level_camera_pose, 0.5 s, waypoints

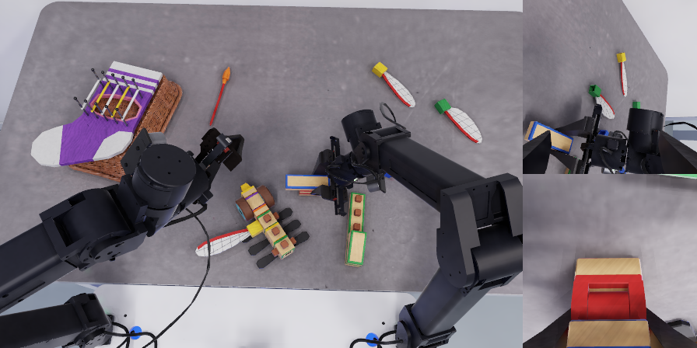R 117 803 316, -51 86 1, -2 -1 -100, 31. L -52 549 273, 49 50 71, 56 -81 18, 65. Camera 824, 0 92 39, 100 0 0
R529701329449586501498499400031 L487637318549550571556419518065

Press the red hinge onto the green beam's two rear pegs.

R529692329449586500498499400015
